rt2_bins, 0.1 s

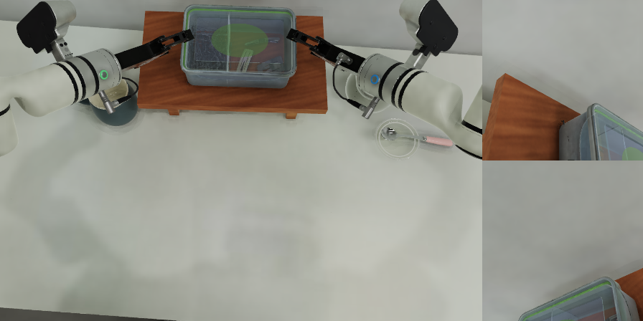R 553 -128 209, 66 53 -53, -1 -70 -71, 62. L 557 99 205, 62 -58 -53, -4 -70 71, 62. Camera 149 2 851, 30 -2 -95, -1 -100 2

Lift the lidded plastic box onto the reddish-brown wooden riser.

0 117 120 131 127 129 127 0 118 137 132 129 128 129 0
